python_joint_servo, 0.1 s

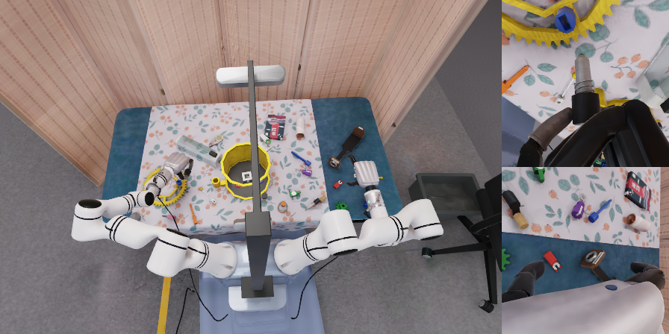R joints 6 -65 3 -90 -86 86 -5, 345 -414 182, 50 40 -77, 84 1 55, 102, tips -12 71 143, -18 159 148, -26 82 95, -39 82 75, -57 86 66. L joints -29 -61 -27 -99 66 24 28, 414 273 122, -14 -45 -88, 94 -35 3, 27, tips 15 94 115, 38 125 140, 39 81 90, 54 82 79, 65 87 60. Camera -183 14 1245, 48 -2 -88, -6 -100 -2
right.servo_j([0.100, -1.140, 0.054, -1.569, -1.497, 1.497, -0.087])
right.gripper.move(0.102)
right.move_thumb(-0.012, 0.071, 0.143)
right.move_index(-0.018, 0.159, 0.148)
right.move_middle(-0.026, 0.082, 0.095)
right.move_ring(-0.039, 0.082, 0.075)
right.move_little(-0.057, 0.086, 0.066)
left.servo_j([-0.508, -1.064, -0.477, -1.729, 1.152, 0.417, 0.492])
left.gripper.move(0.027)
left.move_thumb(0.015, 0.094, 0.115)
left.move_index(0.038, 0.125, 0.140)
left.move_middle(0.039, 0.081, 0.090)
left.move_ring(0.054, 0.082, 0.079)
left.move_little(0.065, 0.087, 0.060)

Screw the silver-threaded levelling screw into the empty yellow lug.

left.servo_j([-0.494, -1.087, -0.558, -1.712, 1.311, 0.318, 0.283])
left.gripper.move(0.018)
